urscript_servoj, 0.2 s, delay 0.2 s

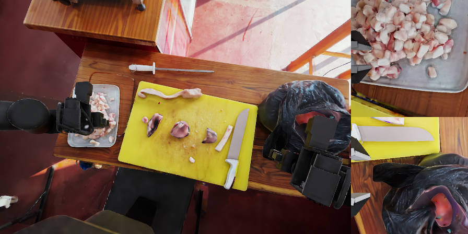R joints -145 -95 154 -121 -133 53 -66, 323 -407 186, 21 -20 -96, -3 -98 19, 53. L joints -68 74 -113 -130 139 -2 61, 240 246 44, 1 -1 -100, 39 -92 1, 25. Camera 240 -70 734, 18 6 -98, 31 -95 0
servoj([-2.5337, -1.6584, 2.6866, -2.1182, -2.3209, 0.9334, -1.1433]) # right
rq_move(127) # right
servoj([-1.1909, 1.2935, -1.9785, -2.2738, 2.4279, -0.0357, 1.0659]) # left
rq_move(195) # left

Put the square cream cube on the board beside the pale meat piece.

rq_move(125) # right
servoj([-1.1901, 1.2767, -1.9784, -2.2531, 2.4322, -0.0347, 1.0639]) # left
rq_move(207) # left
